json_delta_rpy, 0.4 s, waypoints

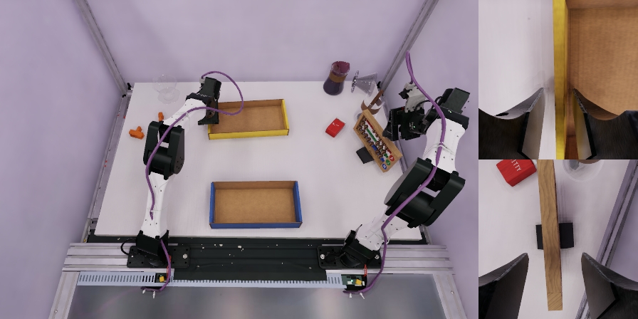R 375 -468 180, 68 22 -70, 28 -96 -2, 58. L 531 176 23, 55 9 -83, 6 -100 -7, 30. Camera -179 25 966, 49 2 -87, 1 -100 -2

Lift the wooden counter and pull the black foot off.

{"right": {"position": {"x": 8.8, "y": 7.6, "z": 11.0}, "rotation": {"roll": 1.1, "pitch": -3.2, "yaw": 3.2}, "grip": 0.69}, "left": {"position": {"x": -36.7, "y": 2.1, "z": 75.6}, "rotation": {"roll": -2.2, "pitch": -7.0, "yaw": -3.9}}}
